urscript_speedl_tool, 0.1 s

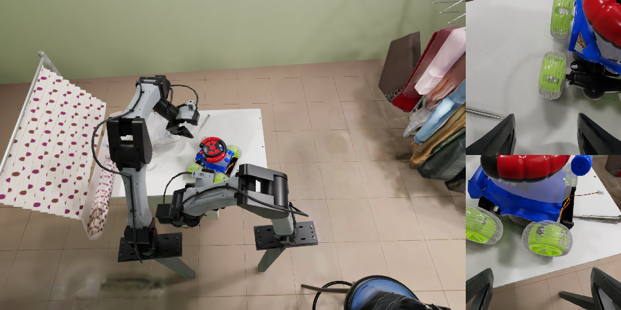R -82 854 354, 23 63 74, 97 -10 -21, 88. L -161 839 586, 61 78 -11, -22 3 -98, 56. Camera 941, -1 87 49, 100 1 0

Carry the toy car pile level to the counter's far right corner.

speedl(in_tool([0.002, -0.006, -0.002, 0.00, 0.00, 0.00]), a=5) # right
rq_move(27) # right
speedl(in_tool([0.000, 0.000, 0.000, -0.02, 0.01, -0.01]), a=5) # left
rq_move(111) # left
